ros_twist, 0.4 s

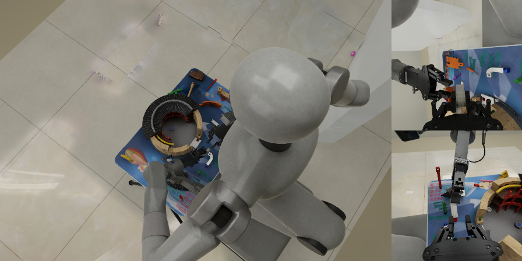R 183 -28 149, 12 91 -41, 99 -10 5, 22. L 184 33 152, -24 -79 -56, 0 58 -81, 16. Camera 14 285 1431, 19 -23 -95, -78 -63 0

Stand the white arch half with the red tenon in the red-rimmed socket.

right_twist: {linear: {x: -0.023, y: -0.131, z: -0.034}, angular: {x: 0.14, y: 0.00, z: -1.20}}
right_gripper: {position: 0.022}
left_twist: {linear: {x: 0.057, y: -0.029, z: -0.035}, angular: {x: 0.37, y: 0.41, z: 0.79}}
left_gripper: {position: 0.000}
